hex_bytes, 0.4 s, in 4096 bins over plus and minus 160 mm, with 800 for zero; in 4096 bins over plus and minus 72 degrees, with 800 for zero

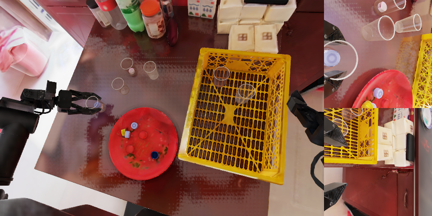R 307 481 160, 18 62 76, 97 0 -24, 70. L -421 660 244, 73 68 9, 13 -1 -99, 47. Camera 722, -18 94 30, 98 19 0

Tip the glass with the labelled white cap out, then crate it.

800800800800800800528AB8A8E8768348E2630C4E
